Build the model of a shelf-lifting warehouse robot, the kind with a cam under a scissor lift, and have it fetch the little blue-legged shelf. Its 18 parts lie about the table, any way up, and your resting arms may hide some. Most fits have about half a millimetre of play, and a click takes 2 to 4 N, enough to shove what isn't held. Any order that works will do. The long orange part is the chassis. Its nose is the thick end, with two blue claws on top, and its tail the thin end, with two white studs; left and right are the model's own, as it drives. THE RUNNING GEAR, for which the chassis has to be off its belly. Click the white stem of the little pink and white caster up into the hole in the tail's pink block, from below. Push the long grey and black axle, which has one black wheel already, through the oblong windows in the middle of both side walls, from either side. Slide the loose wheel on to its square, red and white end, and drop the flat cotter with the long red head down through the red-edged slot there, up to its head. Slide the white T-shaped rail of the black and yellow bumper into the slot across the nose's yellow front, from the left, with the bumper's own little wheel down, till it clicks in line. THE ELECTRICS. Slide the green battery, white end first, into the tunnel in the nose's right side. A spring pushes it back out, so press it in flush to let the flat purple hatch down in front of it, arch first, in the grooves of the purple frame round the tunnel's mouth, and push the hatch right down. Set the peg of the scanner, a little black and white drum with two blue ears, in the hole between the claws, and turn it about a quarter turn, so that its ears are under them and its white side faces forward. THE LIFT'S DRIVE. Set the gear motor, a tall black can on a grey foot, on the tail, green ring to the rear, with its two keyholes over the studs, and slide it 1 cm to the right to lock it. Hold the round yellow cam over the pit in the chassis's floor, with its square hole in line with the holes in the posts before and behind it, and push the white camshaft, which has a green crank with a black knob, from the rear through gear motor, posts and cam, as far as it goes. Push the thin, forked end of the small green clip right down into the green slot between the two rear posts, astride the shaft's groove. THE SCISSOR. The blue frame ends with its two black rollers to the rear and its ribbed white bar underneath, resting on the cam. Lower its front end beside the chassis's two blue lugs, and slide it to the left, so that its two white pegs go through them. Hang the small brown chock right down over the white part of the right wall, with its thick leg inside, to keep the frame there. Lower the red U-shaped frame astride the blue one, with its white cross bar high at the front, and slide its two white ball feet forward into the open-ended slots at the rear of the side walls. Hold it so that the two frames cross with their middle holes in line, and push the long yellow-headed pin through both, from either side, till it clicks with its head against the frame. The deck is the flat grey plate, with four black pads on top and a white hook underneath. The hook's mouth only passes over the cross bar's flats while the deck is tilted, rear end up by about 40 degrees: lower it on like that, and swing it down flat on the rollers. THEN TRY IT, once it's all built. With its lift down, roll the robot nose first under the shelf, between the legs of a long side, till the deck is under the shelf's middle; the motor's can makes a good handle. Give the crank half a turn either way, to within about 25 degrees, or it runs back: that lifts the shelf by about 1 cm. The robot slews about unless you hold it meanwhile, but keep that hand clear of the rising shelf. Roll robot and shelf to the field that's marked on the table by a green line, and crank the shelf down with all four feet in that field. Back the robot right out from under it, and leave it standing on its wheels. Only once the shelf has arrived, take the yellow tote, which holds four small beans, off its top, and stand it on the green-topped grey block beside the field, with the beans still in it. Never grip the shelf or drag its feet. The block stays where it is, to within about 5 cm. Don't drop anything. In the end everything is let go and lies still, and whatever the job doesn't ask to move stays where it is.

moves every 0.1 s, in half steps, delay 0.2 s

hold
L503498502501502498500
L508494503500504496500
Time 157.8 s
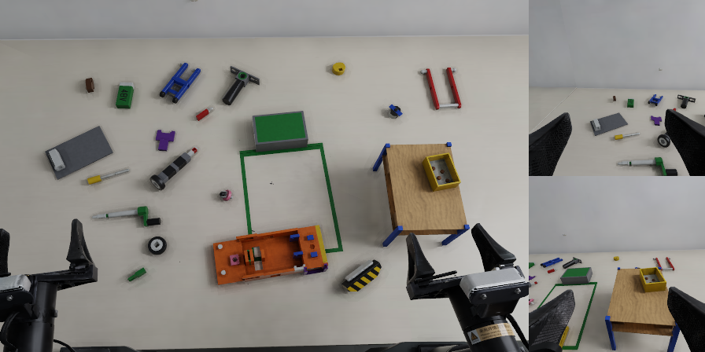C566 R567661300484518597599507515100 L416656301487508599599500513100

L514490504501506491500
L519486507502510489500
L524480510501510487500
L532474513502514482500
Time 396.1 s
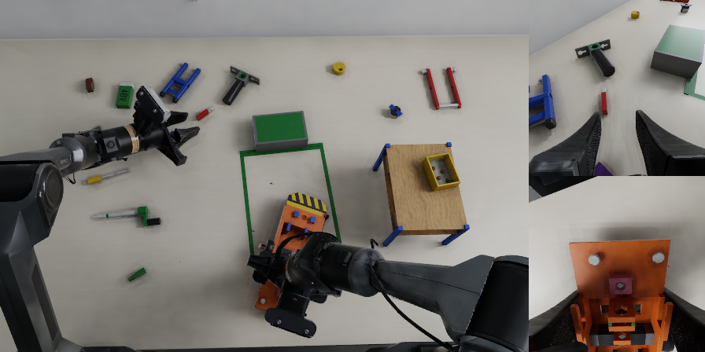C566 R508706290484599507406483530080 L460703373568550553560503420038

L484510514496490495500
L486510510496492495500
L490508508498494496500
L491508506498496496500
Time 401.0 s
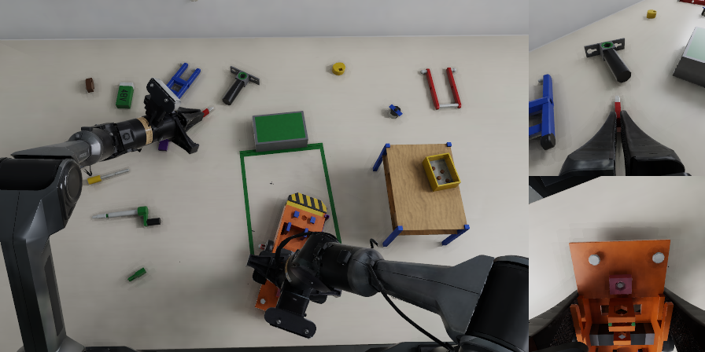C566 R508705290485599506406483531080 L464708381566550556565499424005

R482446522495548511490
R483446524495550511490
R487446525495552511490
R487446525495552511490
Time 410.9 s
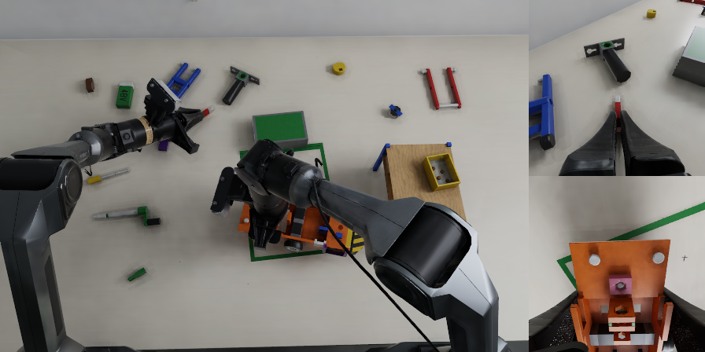C566 R503700319509600500520498598080 L464708381566550555565499424005

R457494490500448507490
R458494488501448506490
R455494489503450507490
R455496489503450507490
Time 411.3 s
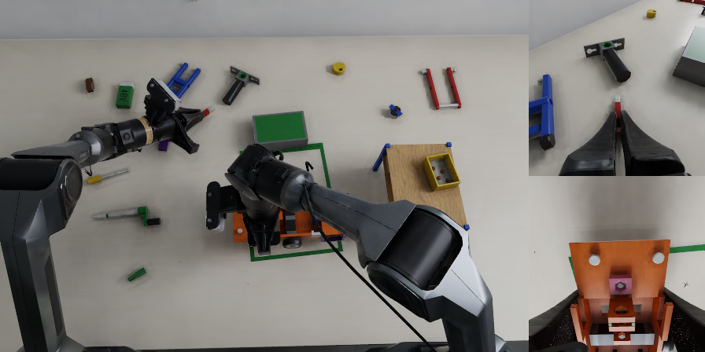C566 R499700317508600500493501600080 L464708381566550555564499424005

R457496490503450507490
R457496490503450507490
R454496490502448508490
R454496490502448508490
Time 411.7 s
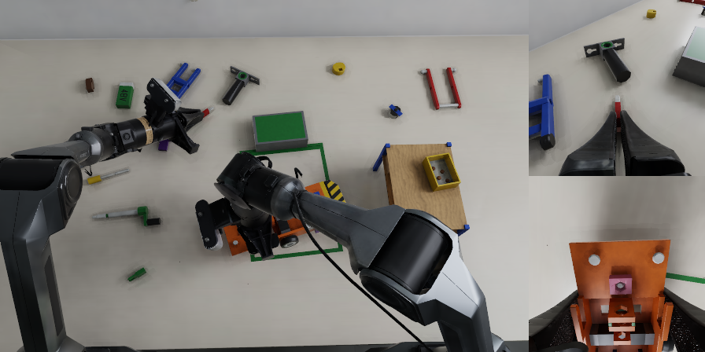C566 R495701315508600501467502594080 L464708381566550555564499424005

R454496488502448508490
R454494488504450509490
R454494488504450509490
R454496488504450509490
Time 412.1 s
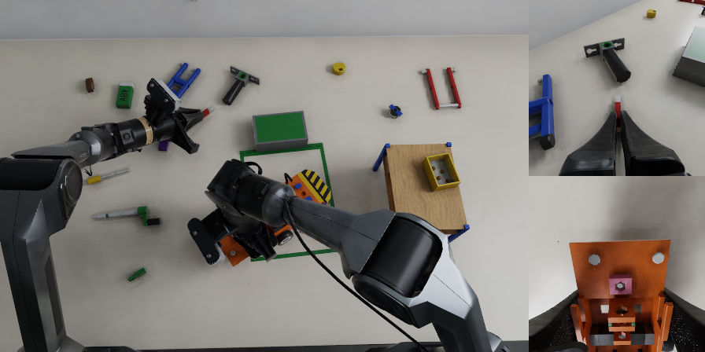C566 R491702312508600501443504582080 L464708381566550555564499424005

R454496488504450509490
R452496487504448509490
R452496487504448509490
R451496484504448509490
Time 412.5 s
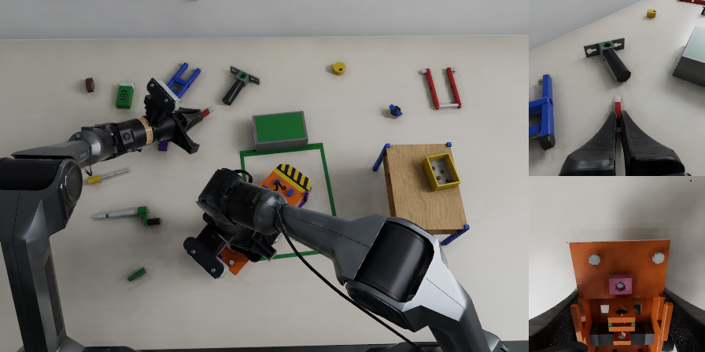C566 R488703310507600502423504564080 L464708381566550555564499424005

R451494484504450509490
R453494485504450509490
R453496485504450509490
R455502486504456509490
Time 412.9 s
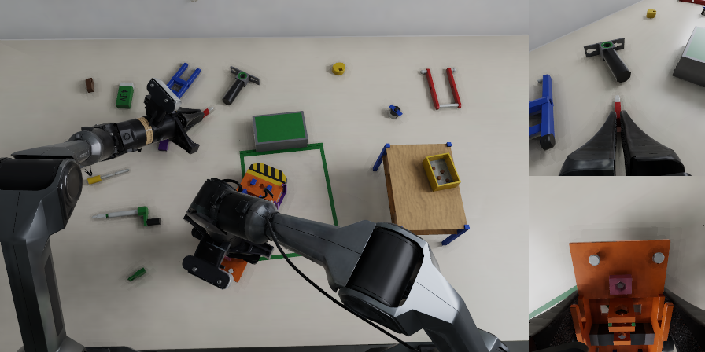C566 R484704307506600502409504541080 L464708381566550555564499424005

R456508487504460509490
R464510494503476511490
R468510499503486511490
R470502503504494512490
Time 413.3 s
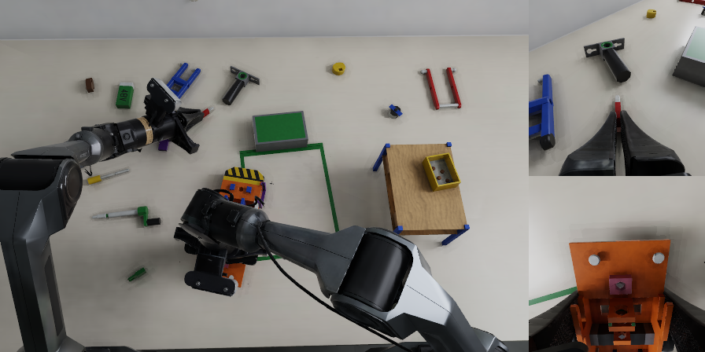C566 R481707304506600502402505519080 L464708381566550555564499424005

R476498501504496509490
R478498501502498508516
R481496500503498507516
R481496500502498508514
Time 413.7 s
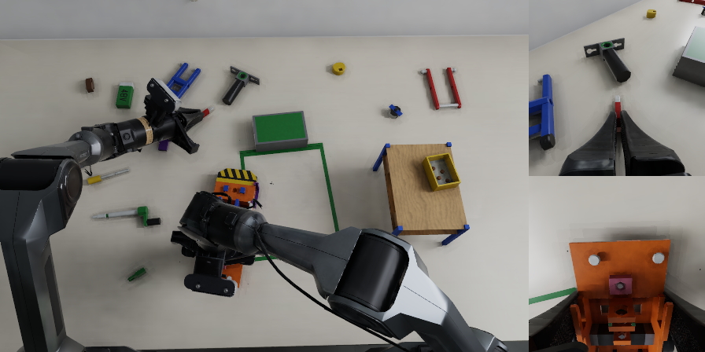C566 R480708304504600503401504516080 L464708381566550555564499424005

R481496500502498508500
R483498501503498507500
R488498500
R496496495500500500500
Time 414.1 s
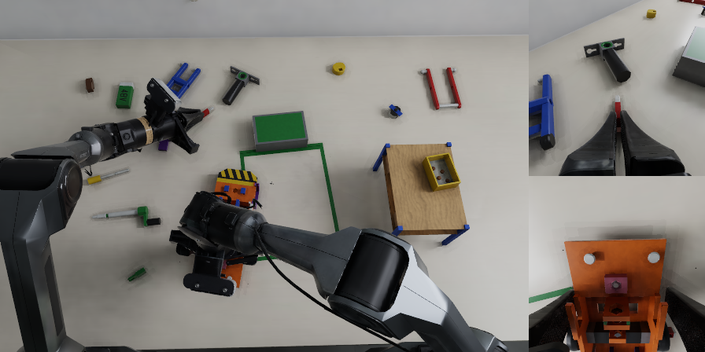C566 R478708304502600504401501515094 L464708381566550555564499424005

R501494494
R503474495
R503456495
R505440496
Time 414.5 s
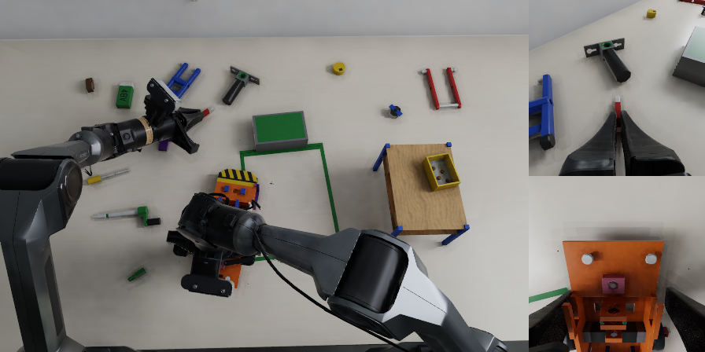C566 R477707304501600504401500515094 L464708381566550555564499424005

R505434496
R506454494
R508476495
R508492495
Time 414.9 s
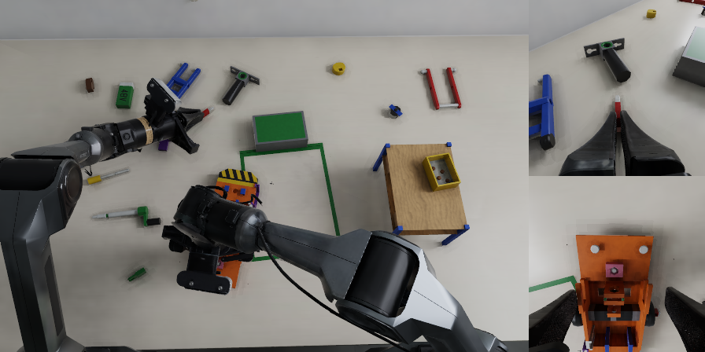C566 R477699304500600505401499515094 L464708381566550555564499424005

R508498495
R508498495
R508498495
R505498496
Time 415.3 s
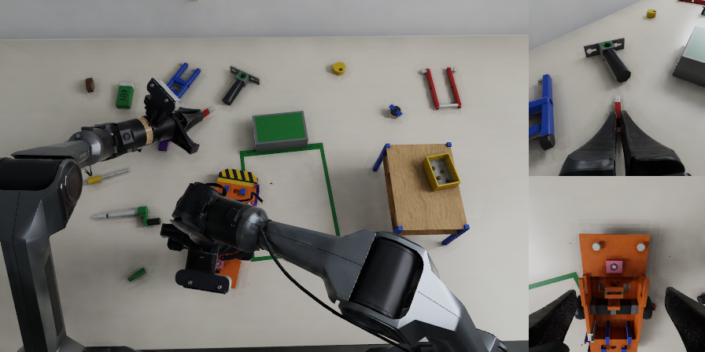C566 R477697304500600505401499515094 L464708381566550555564499424005

R504498498
hold
hold
hold
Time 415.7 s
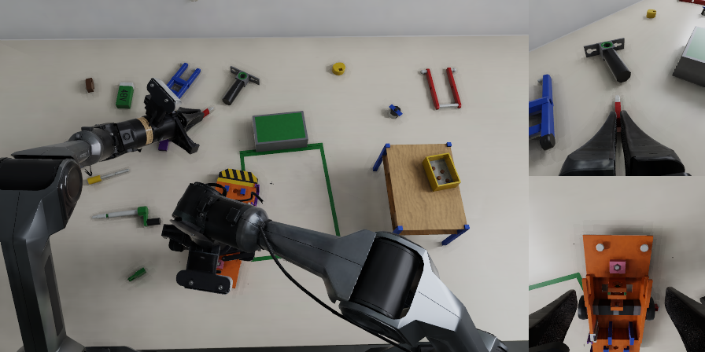C566 R478697304501600504401501515094 L464708381566550555564499424005

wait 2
R507492504499502502500
R514482511502504504500
R523468531505510508500 L500494500
R531462557509516512500 L500486500
R527470559509516512500 L500484500
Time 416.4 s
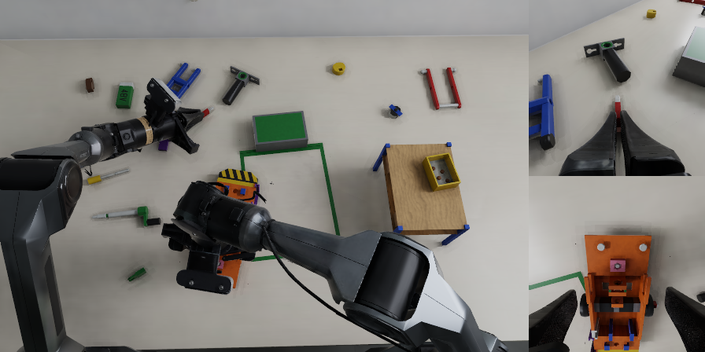C566 R478695304500600505401499516094 L464708381566550555564499424005

R531470564509518515500 L504474498502502504496
R533466565511518516500 L507462493506504506496
R536464567511520516500 L510454492507504507496
R540460569514520516500 L518448486512508512496
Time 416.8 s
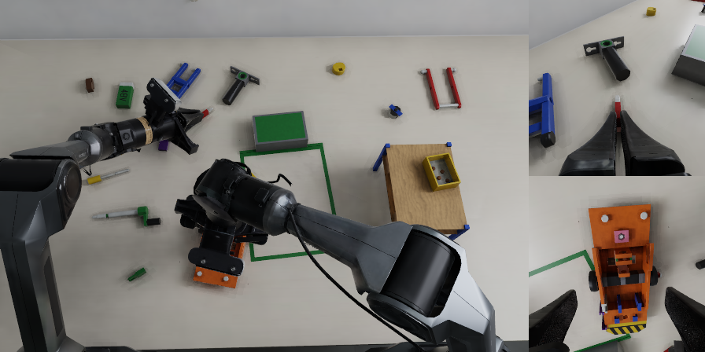C566 R483688312494599508403492524094 L464708380565552555564500423005

R544460570514520516500 L525444483518514516496
R543462567514520516500 L529442480522516518496
R546460566515520514500 L529444476526520523496
R550458564515520514500 L531446470525520527496
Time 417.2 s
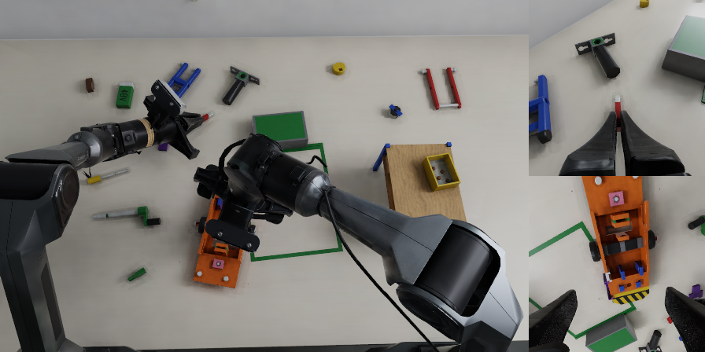C566 R489681321486598515407482533094 L465705376562557553561507421005

R539470550513516510500 L525450478522516521496
R540474546513514510500 L526450474524518522496
R539476543513514510500 L524448468525522525496
R528484534510510506500 L525446459526524530496
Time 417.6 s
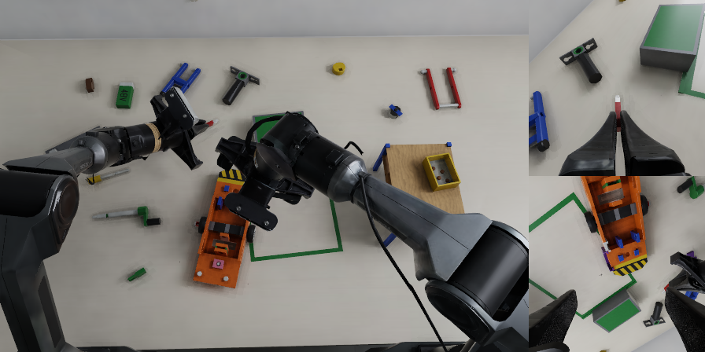C566 R496675329481596523413473541094 L468702370558562553551523417005

R516490524507506504500 L525446456528526531496
R505498515 L521450452528528531496
R504502512 L519452451528528531496
R504502512 L515454448527528533496
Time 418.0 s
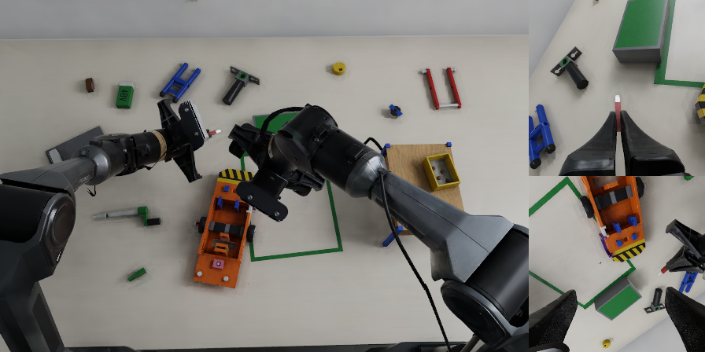C566 R500672333479594527415469543094 L470699362553567552534539415005

R504502512 L514454450527528533496
R504502509 L511456448527528533496
R504502505 L508458449525528532496
L505462447525530532496
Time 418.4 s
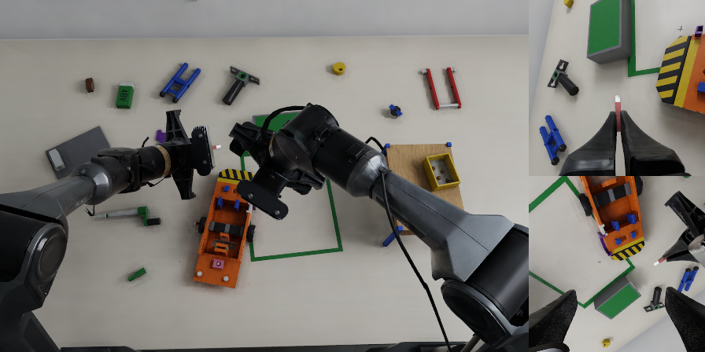C566 R500672334479594528416468544094 L470696353546572552511554416005

L502462447523530531496
L499464445523530531496
L498466447523528531496
L495470447523530531496
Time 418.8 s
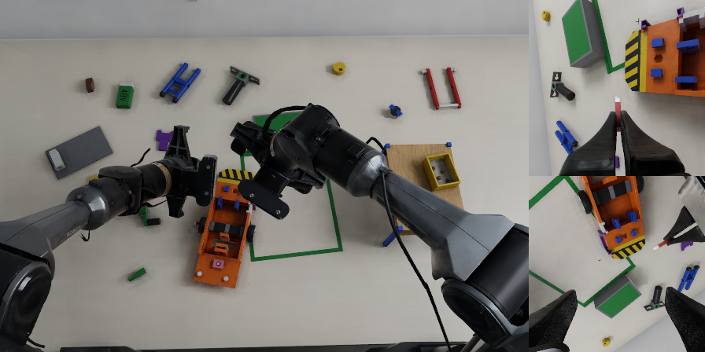C566 R500672334479594528416468544094 L469693342539576553486561422005

L492472448523530531496
L488472448522530530496
L486474447520530531496
L486476451520530531496
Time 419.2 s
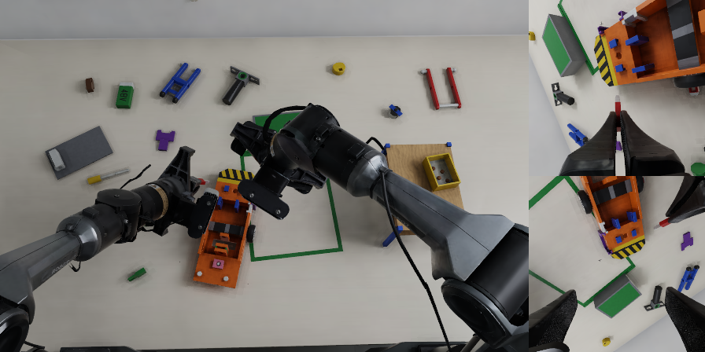C566 R500672334479594528416468543094 L466692332532578554462563433005

L485478453520532531496
L487478464518532532496
L492480471518532532496
L497480482515532533496
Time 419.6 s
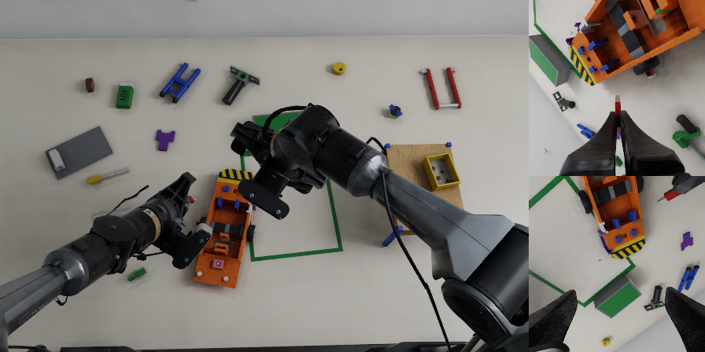C566 R500672334479594528416468543094 L462691323526578557439559447005

L501482487513530532496
L505484491509530531496
L509486494508532529496
L514486497506532528496
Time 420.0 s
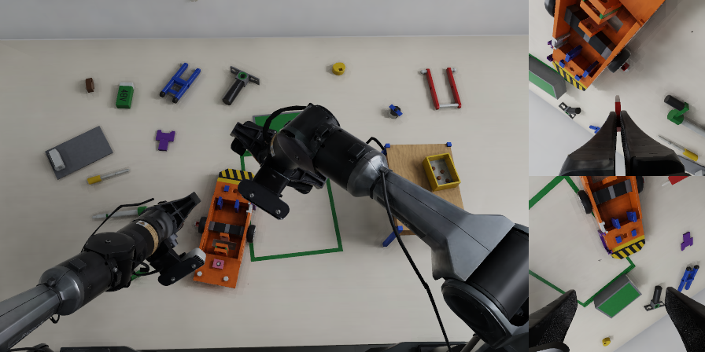C566 R500672334479594528416468544094 L459691319519579558419546464005

L521482501508534526496
L523482500506534525496
L524486499504534524496
L526488495501536524496
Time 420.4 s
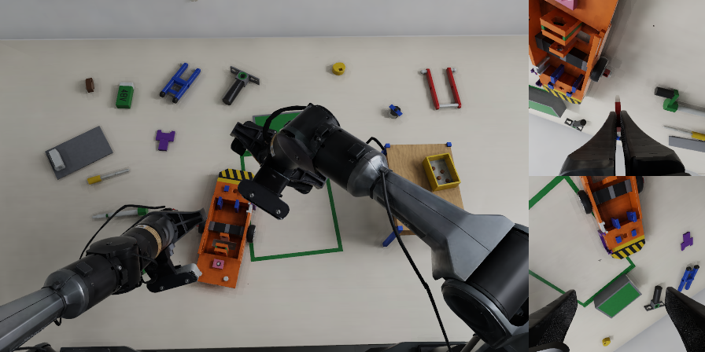C566 R500672334479594528416468544094 L458692317513582556406528481005

L528492494501536524496
L527496491497538524496
L526498488495538523496
L532496498497532517496
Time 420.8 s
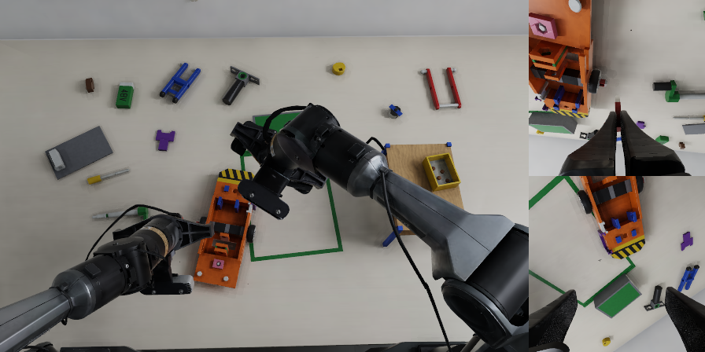C566 R500672334479594528416468544094 L459693314509585553401510500005

L535492508498522511496
L535490515500514504496
L532486520501508498496
L530486523501504494496
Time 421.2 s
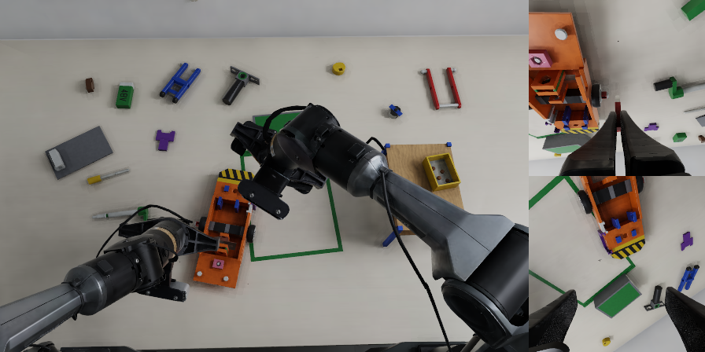C566 R500672334479594528416468544094 L461694313506587548401497516005

L529486525503502492496
L527486524503500492496
L523486519504500490496
L518486516504500490496
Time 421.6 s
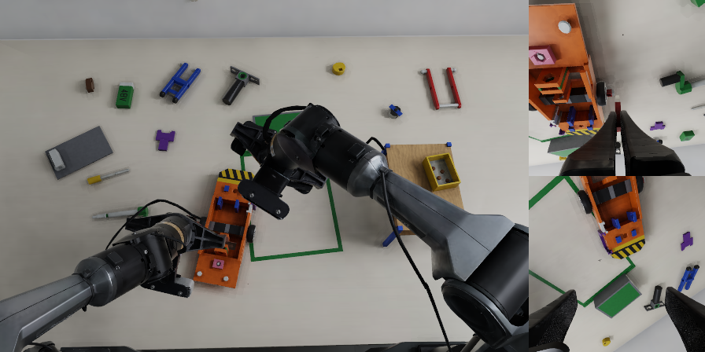C566 R500672334479594528416468544094 L463694314505588547402496520005

L518486513505500491496
L518486513505500491496
L519486512504500493496
L517486511504500493496
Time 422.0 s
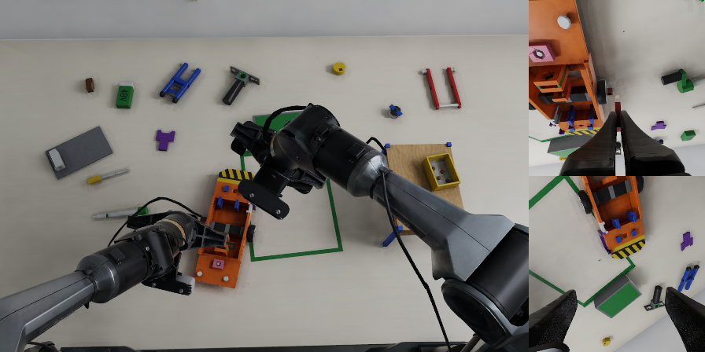C566 R500672334479594528416468544094 L464694315505588547402496519005

L514490508503500495496
L507494504
L506496501
L504498500
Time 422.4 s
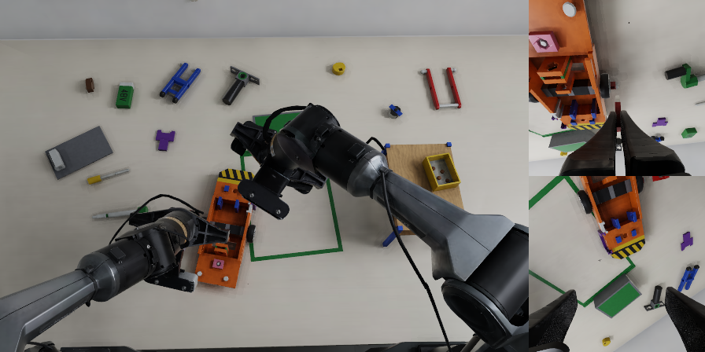C566 R500672334479594528416468544094 L465693316507587548402497519005

hold
hold
hold
L501506498501500498496
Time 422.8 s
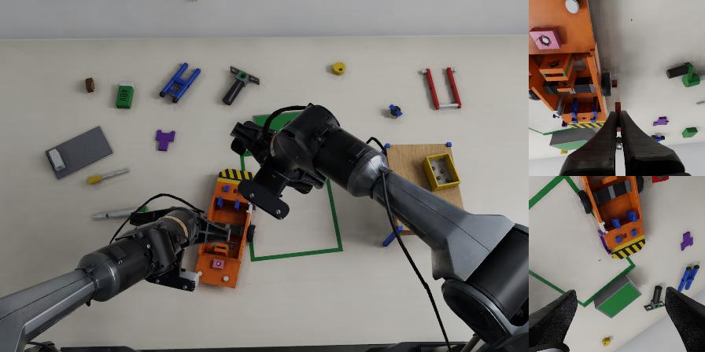C566 R500672334479594528416468544094 L465693316507587548402498519005

L504510498
L504512498
L500520493502504501496
L496524491
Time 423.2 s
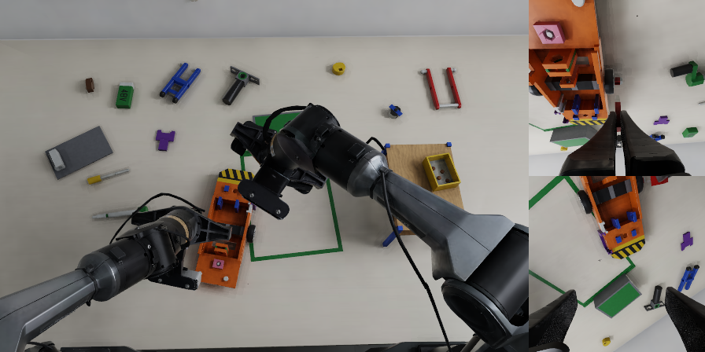C566 R500672334479594528416468544094 L467693317509587549402500518005

L496522491
L495516492
L495512492
L495510492
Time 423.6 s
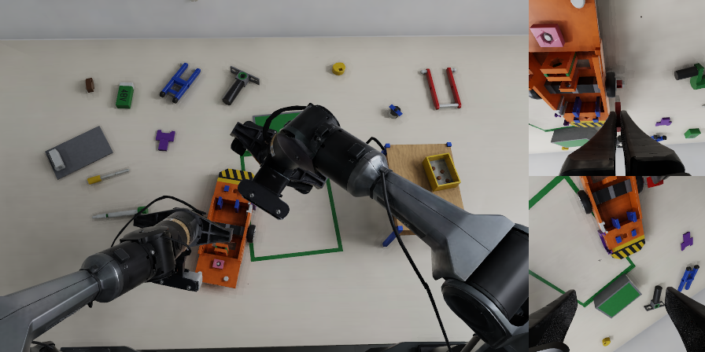C566 R500672334479594528416468544094 L467694317510586551402501518006

L495510492
L495510492
L497508493
L498506496
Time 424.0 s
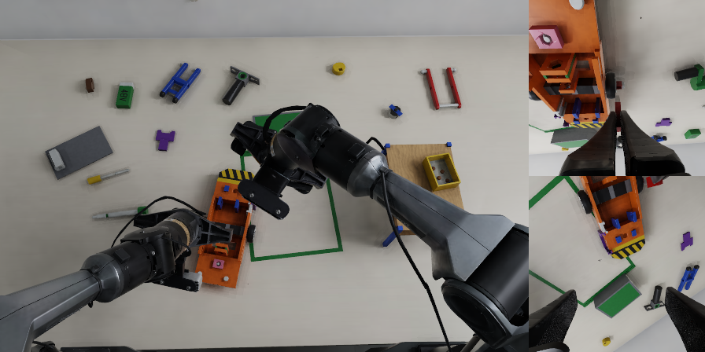C566 R500672334479594528416468544094 L467695317510586550402500518006

L498502496
L498502499
hold
hold
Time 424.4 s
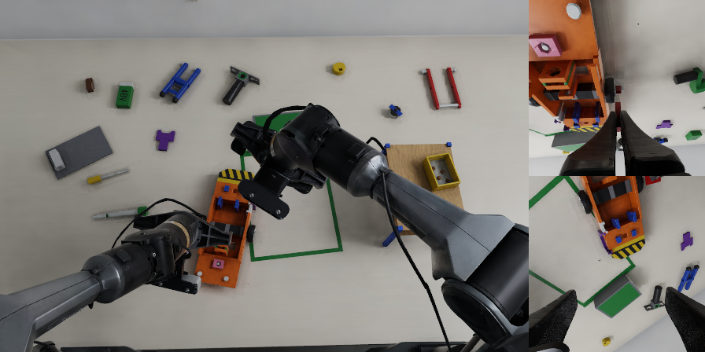C566 R500672334479594528416468544094 L466696316509586550402499520005

L497502501
L497506501498498499496
L497506501
L497504501
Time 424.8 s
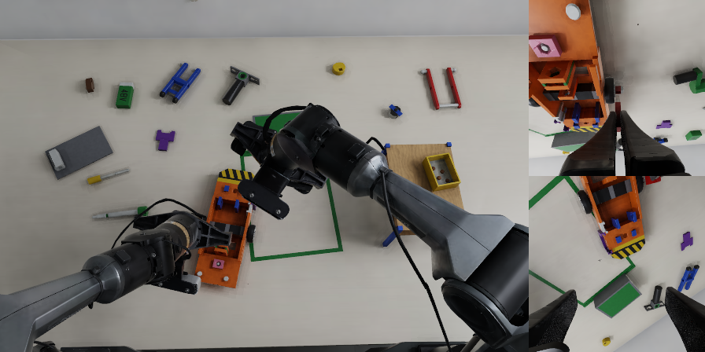C566 R500672334479594528416468544094 L466696316509586550402499520005

hold
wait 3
L501500503
L500500504
L500502504
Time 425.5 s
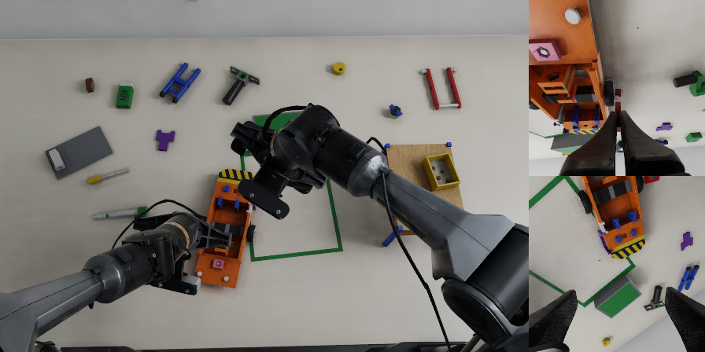C566 R500672334479594528416468544094 L466697316509587549402499519005

L501502503
L501502503
L499504502
L500506500
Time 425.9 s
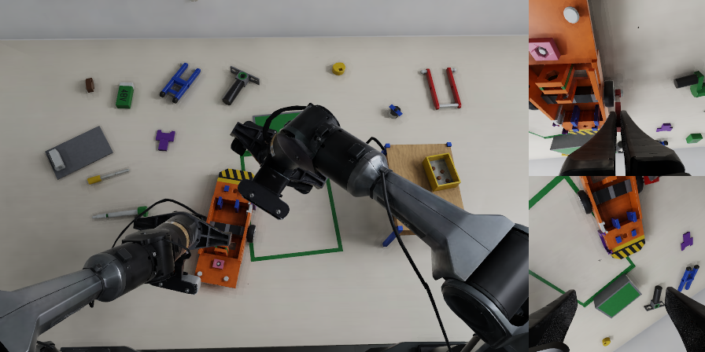C566 R500672334479594528416468544094 L466697316509587549402500519005

L500506500
L500504500
hold
hold
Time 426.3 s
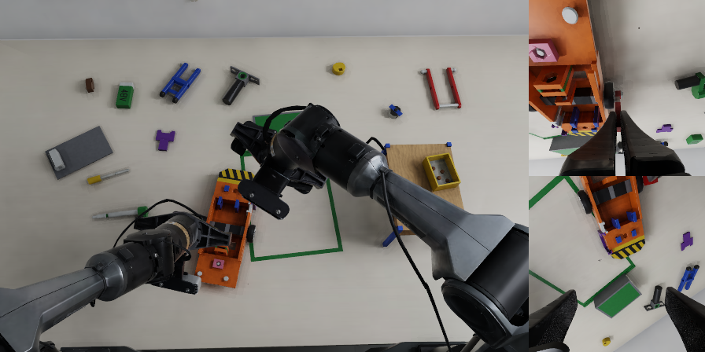C566 R500672334479594528416468544094 L466698316509587549402500519005

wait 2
L500498500
hold
L501502498
L501508498
L501512498
L500516500
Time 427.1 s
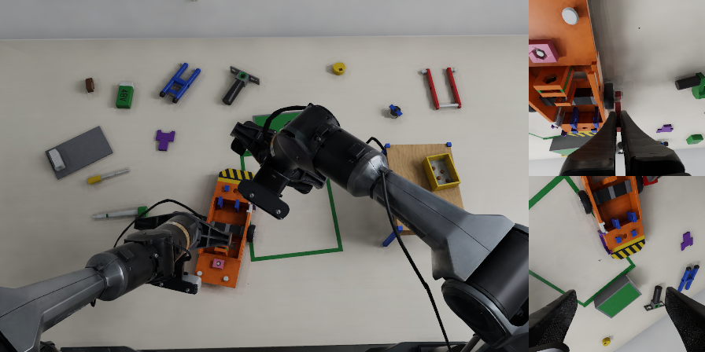C566 R500672334479594528416468544094 L466698316509587549402500519005

L499518497
L499512497
L499508497
L499504497
